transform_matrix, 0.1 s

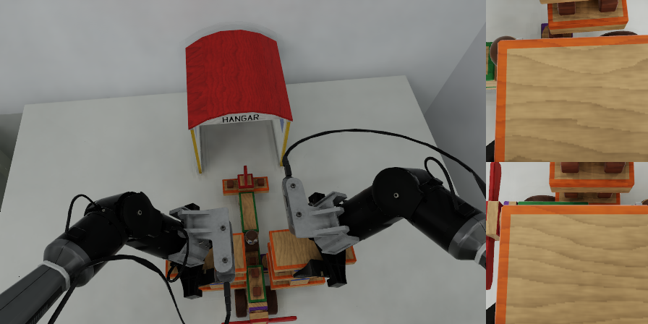R 207 -78 157, -5 50 -86, 100 -1 -7, 63. L 219 61 137, -4 -50 -87, -100 3 3, 63. Camera 31 36 772, 50 -6 -86, -11 -99 0
right matrix: 0.045 0.998 -0.051 0.207 0.864 -0.013 0.504 -0.078 0.502 -0.067 -0.862 0.157; gripper: 0.063
left matrix: -0.006 -0.999 -0.041 0.219 -0.868 0.026 -0.496 0.061 0.497 0.033 -0.867 0.137; gripper: 0.063

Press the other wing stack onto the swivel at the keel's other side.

right matrix: 0.046 0.999 -0.019 0.213 0.862 -0.030 0.506 -0.071 0.504 -0.040 -0.863 0.158; gripper: 0.023
left gripper: 0.023
